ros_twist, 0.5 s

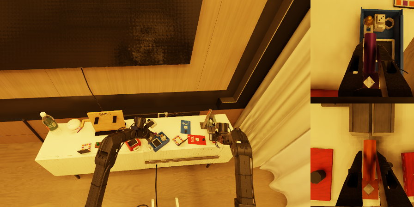R 524 -412 25, 62 -6 -79, -10 -99 -1, 16. L 508 31 105, 41 -59 -70, -81 -58 2, 16. Camera -51 62 965, 70 -5 -71, -6 -100 1

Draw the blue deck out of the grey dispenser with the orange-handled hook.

right_twist: {linear: {x: -0.101, y: 0.010, z: 0.001}, angular: {x: 0.00, y: 0.00, z: 0.00}}
right_gripper: {position: 0.000}
left_twist: {linear: {x: -0.045, y: 0.235, z: 0.045}, angular: {x: 0.06, y: 0.05, z: 0.07}}
left_gripper: {position: 0.000}
